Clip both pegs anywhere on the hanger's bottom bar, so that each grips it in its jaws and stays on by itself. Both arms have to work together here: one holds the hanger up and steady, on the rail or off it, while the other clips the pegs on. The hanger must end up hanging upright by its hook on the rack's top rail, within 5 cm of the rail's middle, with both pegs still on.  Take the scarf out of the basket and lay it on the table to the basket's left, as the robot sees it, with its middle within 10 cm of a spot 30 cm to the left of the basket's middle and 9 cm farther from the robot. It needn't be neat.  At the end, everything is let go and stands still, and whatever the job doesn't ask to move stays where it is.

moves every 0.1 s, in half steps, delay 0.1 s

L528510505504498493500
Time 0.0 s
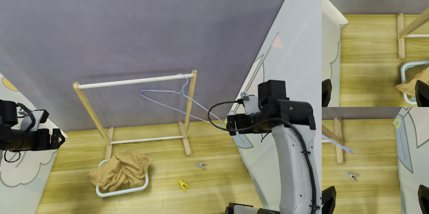C551 R564636331495590542600502506098 L391632322499588548600497508098

L557518510508494485500
L580520511511492480500
L557506503510490484500
L557504501511486478493
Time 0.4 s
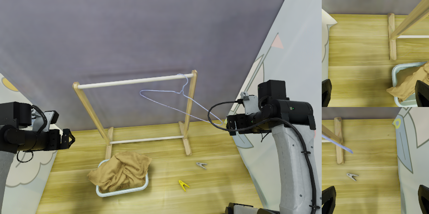C551 R564636331495590542600502506098 L399636324504587549599491508098

L566510508514484475493
L578514508515484471500
L581514507514482466493
L581514507515482462493
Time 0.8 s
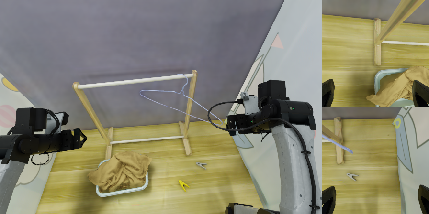C551 R564636331495590542600502506098 L410639326511582556597480511090

L577514506513482464500
L577512506511482464494
L580510509511482462494
L570510509510482465500
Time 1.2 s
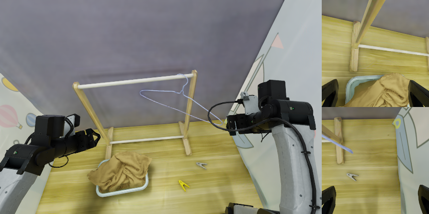C551 R564636331495590542600502506098 L424643329521574563592462513081

L568510510510482465493
L568506516513480464493
L560504514510482467500
L560504514508482467494
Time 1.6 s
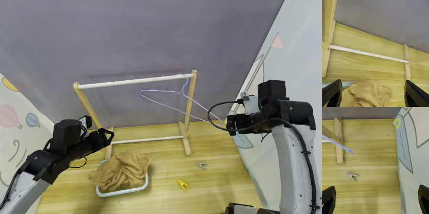C551 R564636331495590542600502506098 L438645332531565570583445514073

L565502522510482465494
L557506520507482469500
L556514522506482468494
L561514527508482467494
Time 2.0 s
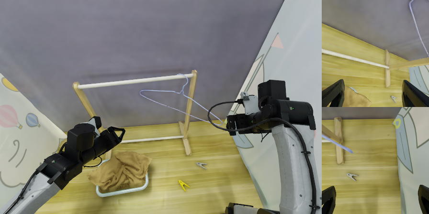C551 R564636331495590542600502506098 L450645336538552576571430512066

L554512523505484470500
L554514525503484470493
L559508530508482467494
L552508525507484473500
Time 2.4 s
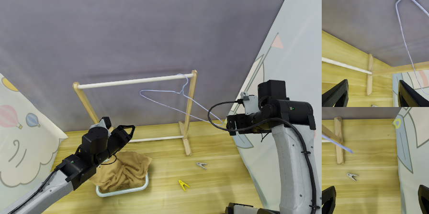C551 R564636331495590542600502506098 L461645341543539582556418510058

L551516527503484472500
L556508532508484467500
L547508528507486473500
L547516528505486472500
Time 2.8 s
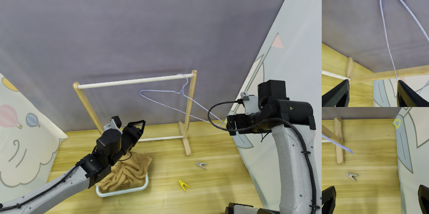C551 R564636331495590542600502506098 L472645346544526586540409506056

L554508533508486467500
L547510528504488474500
L550510532505488472500
L552484539512486466500
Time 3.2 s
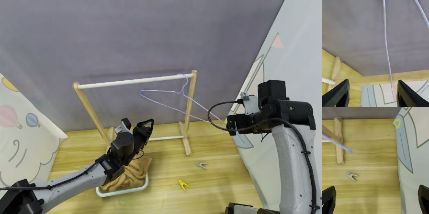C551 R564636331495590542600502506098 L481649350543516589527404505056

L551478537512488468500
L539484536506490477500
L528478538505492481500
L524474537506494483500
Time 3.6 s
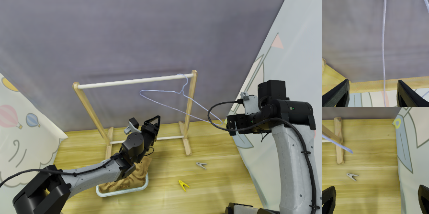C551 R564636331495590542600502506098 L489650356540507591514401502056

L521476532508494485500
L518478527507496489500
L515480524506496491500
L513478524506496491500
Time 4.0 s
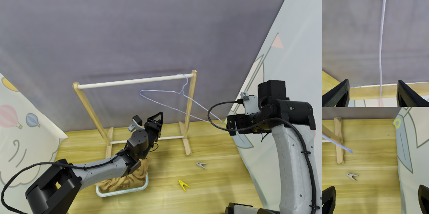C551 R564636331495590542600502506098 L492650360539504592509400500056

L513478524504496491500
L513480522504496491500
L512478519506496491500
L507482514506498493500
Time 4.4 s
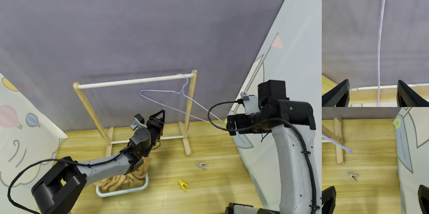C551 R564636331495590542600502506098 L494649362539502592506400500056

L505482512503498495500
L504480509503498495500
L506480508503498495500
L504482507503498495500
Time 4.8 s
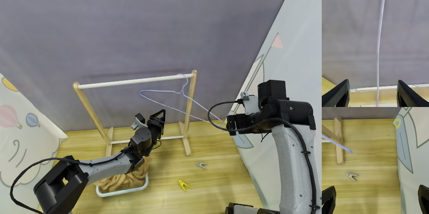C551 R564636331495590542600502506098 L495649363539501592505400499056

L504482509503498495500
L502488507
L501492502
hold
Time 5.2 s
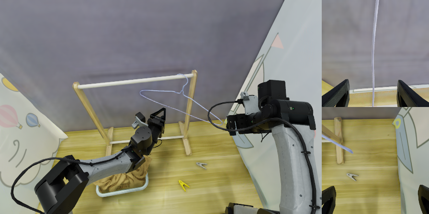C551 R564636331495590542600502506098 L495648364538500592504400498056

hold
hold
hold
hold
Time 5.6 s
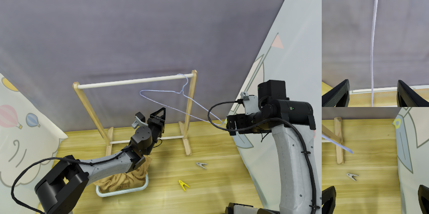C551 R564636331495590542600502506098 L495647364538499593503400498056

hold
L502500509
L504502517
L507502522500500500493
L504504526500500500493
L501504529498498500494
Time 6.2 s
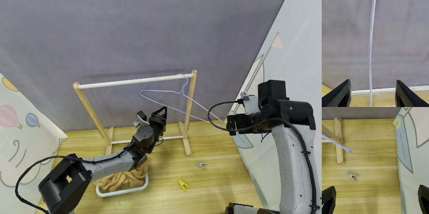C551 R564636331495590542600502506098 L497647366537498593502400497051

L499504531
L499506531498498501494
L501508529498500501495
L499510520
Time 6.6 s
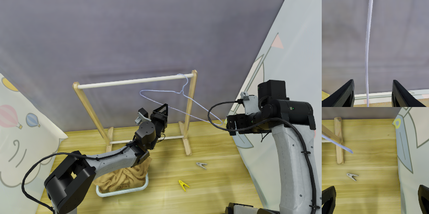C551 R564636331495590542600502506098 L498646370536497593501400497044

L498510518497500503493
L500508518497500503493
L499508520
L499510522497502503493
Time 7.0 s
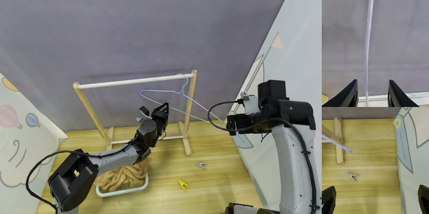C551 R564636331495590542600502506098 L499646373535497593501400497037

L499510522497502503493
L501510521
L503510513
L500510508
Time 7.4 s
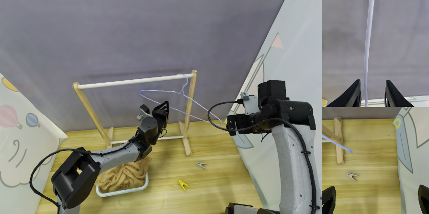C551 R564636331495590542600502506098 L499646375534497594501400497030

L499510506497504503470
L499510504497504503470
L499510504497504503492
L499508504
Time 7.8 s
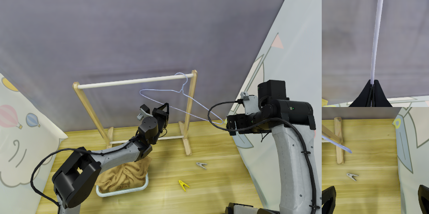C551 R564636331495590542600502506098 L499647376535498594501400497003

L499504504
hold
hold
hold
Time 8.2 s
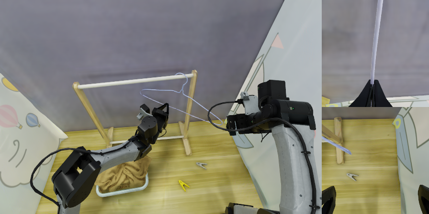C551 R564636331495590542600502506098 L499647376536499593502400498003

hold
hold
R483520486497494497500 L498494500
R465542473491490494500 L496488499502498499498
R453552464492486490500 L494482499
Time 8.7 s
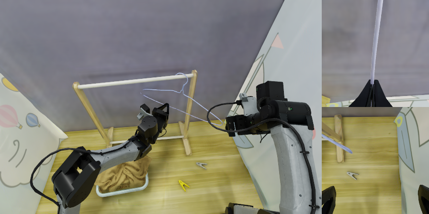C551 R563639329495592540600503508098 L499647376537499593502400498003

R454546462495486488489 L493476496503498497498
R456546459493486488489 L493470496505498497498
R456546461493484488495 L491466494505498495498
R455548463495484488491 L487466495505498495498
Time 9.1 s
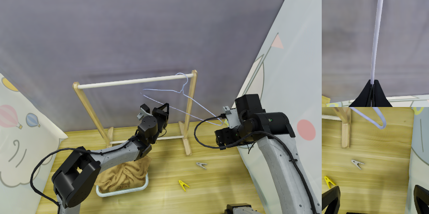C551 R554648322495595532598499520088 L499647376537499593502400498003

R455548465496484491491 L481466493505498495498
R457548465496486493495 L477466492505498495498
R455548465495486495490 L465466490505498495498
R453550464497484497491 L456468487505498495498
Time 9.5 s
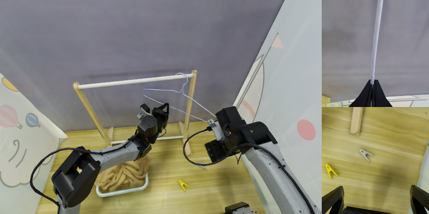C551 R546658315495597526595496532076 L499647376537499593502400498003

R453550464499484498500 L450468486505498495498
R454550462500484500490 L448470484
R453550464500484502491 L445472479
R453550464500484502500 L444472478503500497498
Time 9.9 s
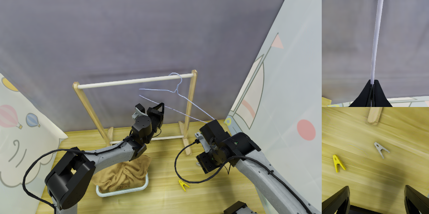C551 R538668308493597522590497544063 L493647376536499593502400498003

R453552464501484504494 L444470478
R453554464503482505494 L444470478
R455552465504482507500 L446472477
R457556467504482509500 L446474475503500497498
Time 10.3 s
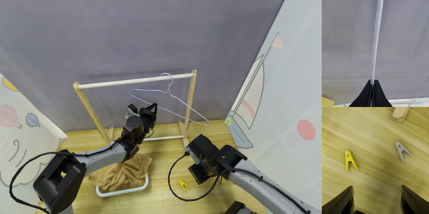C551 R530678302488597521584499554056 L485646375536500593503400499003

R457558467504482509500 L446474475
R457560465504480509500 L448474475
R468564470504484509500 L450474476
R480562479502490507500 L455476475
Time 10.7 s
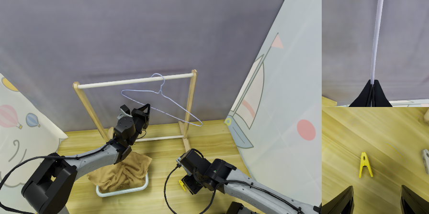C551 R523689297481596522577501564056 L477646374535500594503400499003

R489554485501494504500 L460478476
R491544487 L466478478503502497498
R492536490 L474478479
R496522493 L473476477
